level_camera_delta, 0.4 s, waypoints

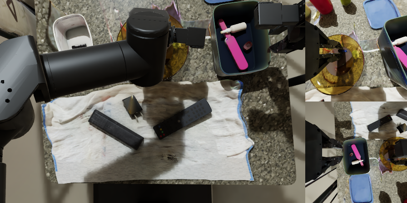R 311 720 193, -5 100 -1, -1 1 100, 32. L 2 834 230, 3 97 24, -9 24 -97, 19. Camera 857, 0 100 4, 100 0 0

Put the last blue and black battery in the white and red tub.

R506494500501502500501 L500501498500501501481
